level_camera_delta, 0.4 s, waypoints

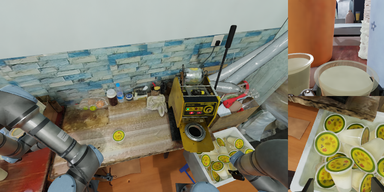R 533 903 227, -24 88 41, 86 0 51, 88. L -908 889 306, -95 14 -27, -27 0 96, 75. Camera 988, -1 74 67, 100 2 0

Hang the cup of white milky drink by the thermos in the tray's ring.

R500499500499500500499 L507488501500500500459
